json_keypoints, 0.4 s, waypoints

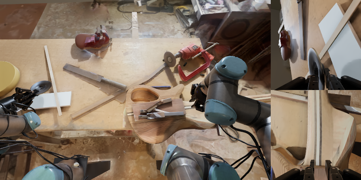R 313 -297 132, 2 -3 -100, -99 -12 -1, 25. L 398 527 87, 76 -29 -59, -55 21 -81, 15. Camera 77 1 757, 45 -2 -90, -1 -100 1
{"right": {"points": [310.6, -293.0, 252.2, 335.1, -294.5, 132.6, 290.2, -299.9, 132.0]}, "left": {"points": [307.1, 561.6, 157.7, 388.2, 530.9, 72.9, 407.4, 523.4, 101.2]}}

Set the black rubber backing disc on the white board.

{"right": {"points": [310.8, -292.4, 252.6, 335.0, -294.0, 133.0, 290.6, -299.3, 132.4]}, "left": {"points": [251.3, 567.7, 162.6, 341.2, 547.4, 85.1, 352.7, 544.8, 101.8]}}
